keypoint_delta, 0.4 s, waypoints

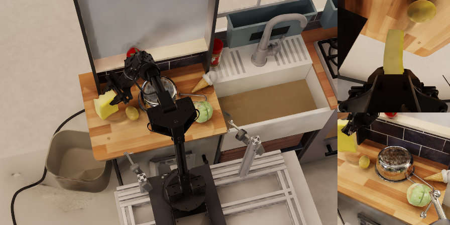R -157 1240 641, -58 76 -30, 59 14 -80, 25. Camera 1360, 0 90 43, 100 0 0

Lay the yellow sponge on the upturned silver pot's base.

R492446482575550542564546562
